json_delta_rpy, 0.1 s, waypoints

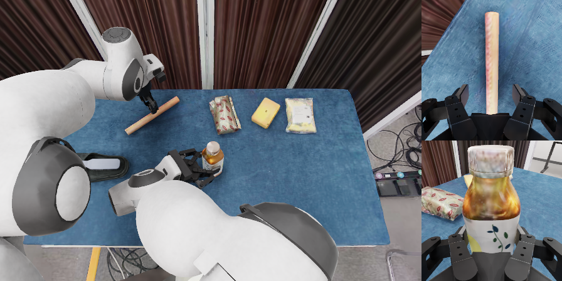R 462 13 89, 53 -73 -43, -79 -61 5, 58. L 666 254 90, 0 0 -100, -75 -67 0, 62. Camera 199 -8 883, 39 3 -92, 6 -100 -1

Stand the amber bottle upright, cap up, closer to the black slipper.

{"right": {"position": {"x": 17.8, "y": 6.2, "z": -0.1}, "rotation": {"roll": -1.4, "pitch": -4.6, "yaw": 0.0}, "grip": 0.22}, "left": {"position": {"x": 0.6, "y": -0.6, "z": -0.7}, "rotation": {"roll": 0.1, "pitch": 0.1, "yaw": -0.1}}}
